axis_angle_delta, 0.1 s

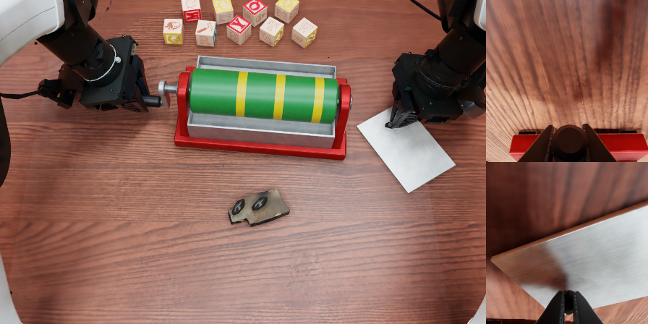R 385 -229 29, -11 31 -95, -98 -16 6, 6. L 414 153 39, 0 -39 -92, 99 -10 4, 18. Camera -2 2 715, 42 0 -91, 0 -100 0

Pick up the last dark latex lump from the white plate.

right position: 1.0 2.0 5.6; rotation: -0.47 -0.86 0.21 4.4; gripper: 0.0
left position: -1.4 0.2 -1.1; rotation: 0.34 0.93 0.16 3.1; gripper: 1.4
